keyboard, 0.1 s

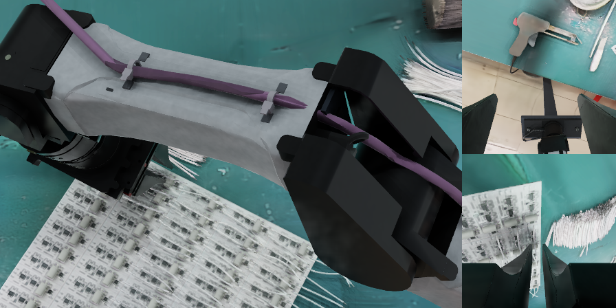R -54 787 355, 19 94 30, 44 -35 82, 11. L -397 495 131, -18 87 45, 93 1 36, 87. Camera 809, 2 91 42, 100 -2 0

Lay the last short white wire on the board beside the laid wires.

R> a2 r13 w1 i1 j2 x1
